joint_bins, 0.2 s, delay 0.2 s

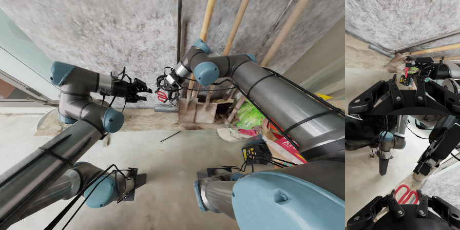R joints 99 -84 96 -95 -51 44, 445 64 390, -19 61 -77, 65 66 37, 70. L joints 69 -108 125 -145 -125 129, 422 127 436, 26 -72 -65, 19 -62 76, 56. Camera 77 5 851, 48 -1 -88, -2 -100 1

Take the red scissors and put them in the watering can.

128 128 128 128 128 128 87 120 136 132 112 133 121 161
